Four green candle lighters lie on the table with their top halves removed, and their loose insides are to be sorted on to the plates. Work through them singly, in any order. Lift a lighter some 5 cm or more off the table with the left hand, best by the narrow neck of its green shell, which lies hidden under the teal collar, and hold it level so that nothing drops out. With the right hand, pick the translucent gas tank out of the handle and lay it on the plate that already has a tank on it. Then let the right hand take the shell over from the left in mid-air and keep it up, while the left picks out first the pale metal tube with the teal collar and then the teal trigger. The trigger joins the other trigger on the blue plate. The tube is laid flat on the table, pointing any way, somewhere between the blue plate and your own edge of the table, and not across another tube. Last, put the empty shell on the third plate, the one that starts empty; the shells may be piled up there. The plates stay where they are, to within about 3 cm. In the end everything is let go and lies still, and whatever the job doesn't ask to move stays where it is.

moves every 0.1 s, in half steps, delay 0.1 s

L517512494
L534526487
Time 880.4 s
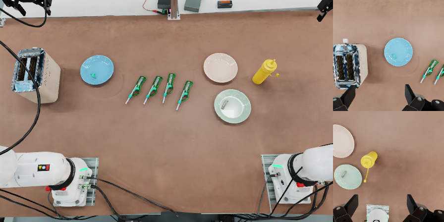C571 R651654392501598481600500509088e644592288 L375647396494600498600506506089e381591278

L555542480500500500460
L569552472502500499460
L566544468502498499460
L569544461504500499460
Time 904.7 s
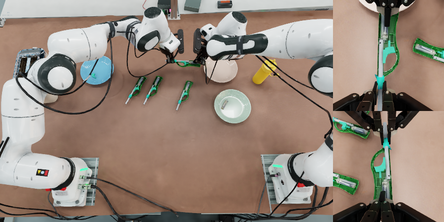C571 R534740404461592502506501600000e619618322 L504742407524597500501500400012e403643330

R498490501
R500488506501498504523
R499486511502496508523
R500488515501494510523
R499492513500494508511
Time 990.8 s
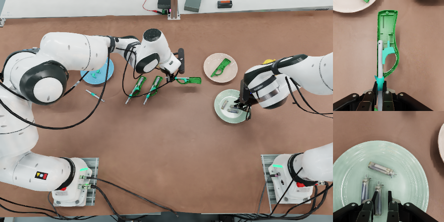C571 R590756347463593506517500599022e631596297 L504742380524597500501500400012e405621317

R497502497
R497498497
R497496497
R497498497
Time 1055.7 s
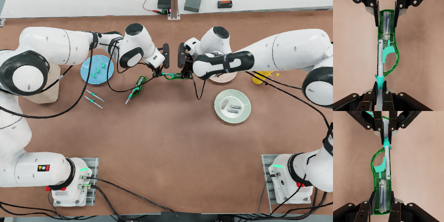C571 R517741384463593501503501600030e611615315 L486743387524597500501499400012e391621321

R503496497
R503496497
R503496497
R503496497
R503498497
R503498497
R503498497
R503498497
R503498497
R503498497
R503498497
R503498495
R503498495
R503498495
R503500495
R503500497
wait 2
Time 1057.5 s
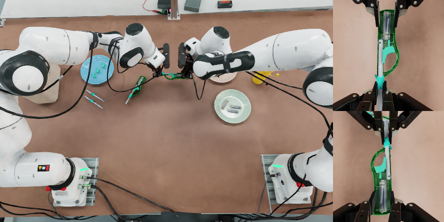C571 R517741384463593501503501600030e611615315 L487743387524597500501500400012e391621321

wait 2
R500500500500502500491
R500500500500502500491
R500500500500500500491
hold
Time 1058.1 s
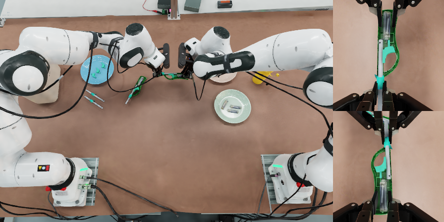C571 R517741384463593501504501600021e611615315 L487743387524597500501500400012e391621321

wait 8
R501502502
hold
hold
hold
hold
hold
hold
R499502502500500500492
R499502502500500500492
R498502501500500500492
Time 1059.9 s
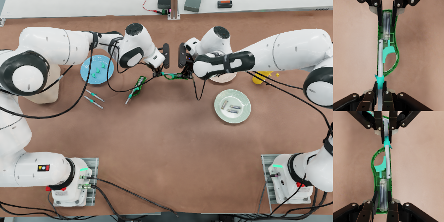C571 R517741384463593501504501600017e611615315 L487743387524597500501500400012e391621321

hold
hold
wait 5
R498502501500500500486
R498502501500500500486
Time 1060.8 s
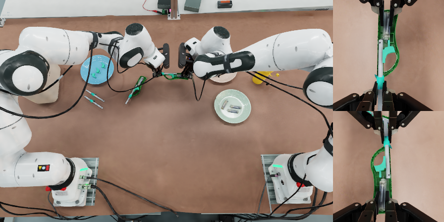C571 R517741384463593501504501600013e611615315 L487743387524597500501499400012e391621321

R498502501500500500487
hold
hold
hold
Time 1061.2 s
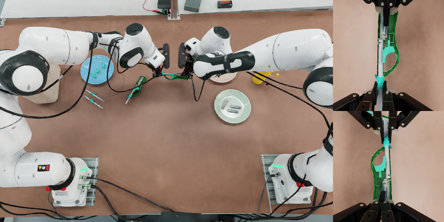C571 R517741384463593501504501600000e611615315 L487743387524597500501499400012e391621321

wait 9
R499496502
R499494502
R498490507502496506523
R499486511501494512523
R498486509501494512523
R500488506499496511511
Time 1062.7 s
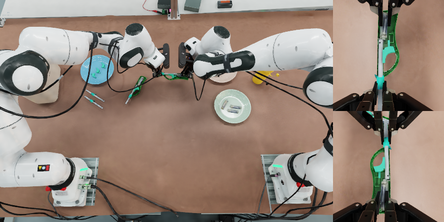C571 R517740385462593501501499600017e611615315 L487743387524597500501499400012e391621321

R498492501498500509500
R495494495498500507500
R492500492498502507500
R492506492498502507500
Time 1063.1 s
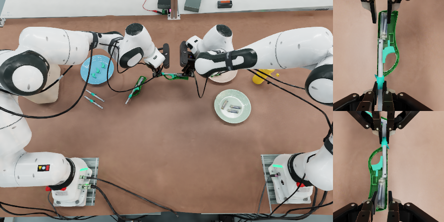C571 R518740386461592501500499600023e612615316 L487743387524597500501499400012e391621321

R495510495497502505500
R499514496
R499514498
R498508501
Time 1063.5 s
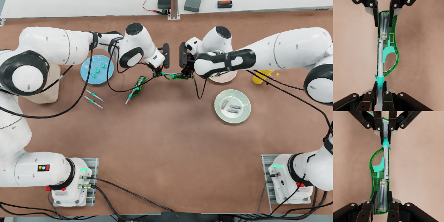C571 R517742386460592501500500600023e612616317 L487743387524597500501499400012e391621321

hold
hold
hold
hold
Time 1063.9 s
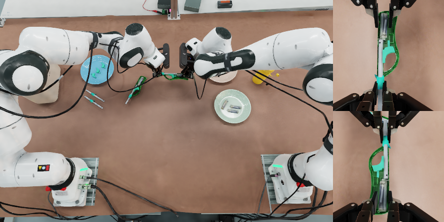C571 R517742386460592501501500600023e612617317 L487743387524597500501499400012e391621321

hold
hold
hold
hold
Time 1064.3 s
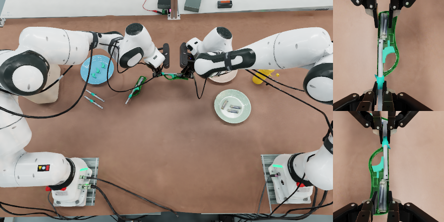C571 R517742386459591500501500600023e613617318 L487743387524597500501499400012e391621321

hold
hold
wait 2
R501500498500500500490
R501500498500500500490
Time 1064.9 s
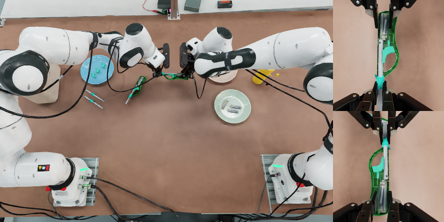C571 R517742386459591500501500600023e613617318 L487743387524597500501499400012e391621321

R501500498500500500490
hold
hold
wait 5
R502500499500500500486
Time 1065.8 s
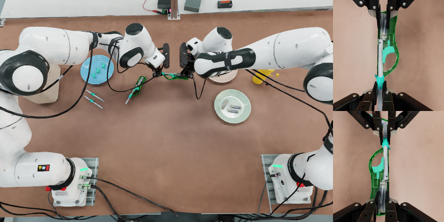C571 R517742386459591500501500600014e613617318 L487743387524597500501499400012e391621321

R502500499500500500486
R502500499500500500486
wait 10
R507488496
R513478495
R529462484
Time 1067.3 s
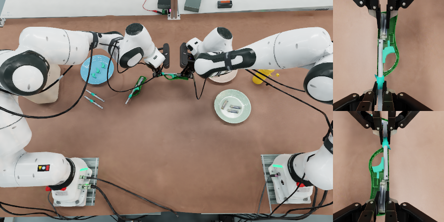C571 R517742386458591500501500600013e613616317 L487743387524597500501499400012e391621321

R543448476
R562442461
R578442449
R574452450 L496500501
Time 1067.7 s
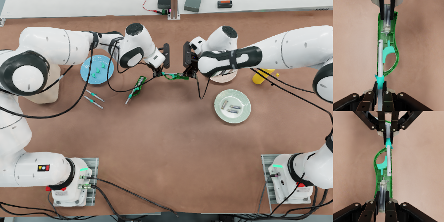C571 R521738383457590500501501600013e616612315 L487743387524597500501500400012e391621321

R577460445501502496490 L496500501
R576466441503504495490 L496500501
R579470438503506495490 L496500501
R582476435503506495490
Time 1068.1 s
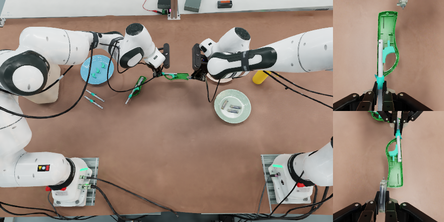C571 R531733376458591500502501600013e622604308 L487743387524597500501500400012e391621321

R586478432501508496490
R588480434501508498490
R588482434503508497490
R589486436503506495490
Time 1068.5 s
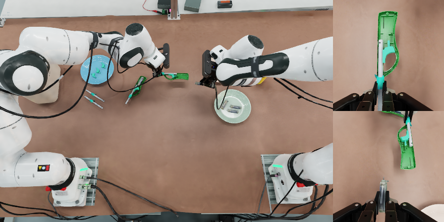C571 R542732366459591501506502600013e626598299 L487743387524597500501500400012e391621321

R587488436503506495490
R585492437503506495490
R581496438505508497490
R579498440505508497490
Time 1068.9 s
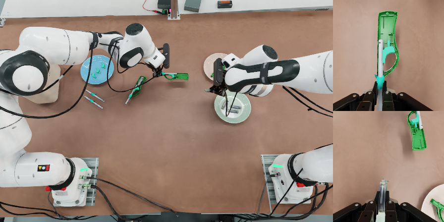C571 R555734356460592502509502600013e629593289 L487743387524597500501499400012e391621321

R578504441503506497490
R576506443503506497490
R573510446503506497490
R569518447503506497490
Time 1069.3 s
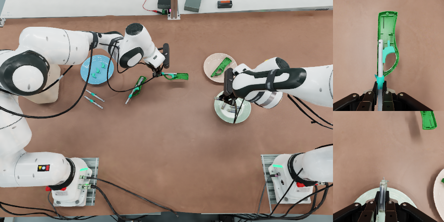C571 R567737347461592503512502599013e629591280 L487743387524597500501499400012e391621321

R563524448503506497490
R554526453504506499490
R545538457
R537546461
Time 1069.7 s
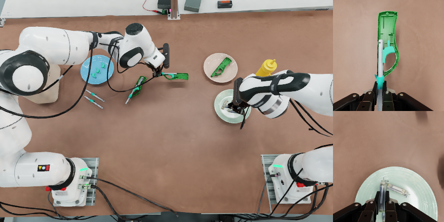C571 R579744337463593506516500599013e629590277 L487743387524597500501499400012e391621321

R520538474
R508546483
R498554492
R490552501
